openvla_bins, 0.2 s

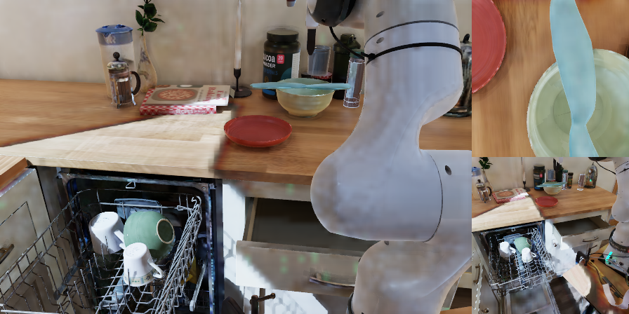R 221 -323 1137, 6 81 59, 17 -59 79, 55. Camera 459, 0 -89 -46

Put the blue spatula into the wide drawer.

129 129 129 128 128 128 170
